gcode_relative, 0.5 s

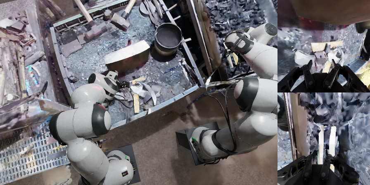R 502 -620 249, 12 -1 -99, 0 -100 1, 41. L 474 132 76, -10 -45 -89, 12 -89 44, 79. Camera 198 92 1304, 18 -5 -98, -25 -97 0

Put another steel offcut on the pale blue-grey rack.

T1 G91 G1 X0.2 Y-0.2 Z10.1 A0.0 B0.0 C0.0 S41.3
T2 G91 G1 X-0.6 Y-3.8 Z-8.4 A0.0 B0.0 C0.0 S78.4
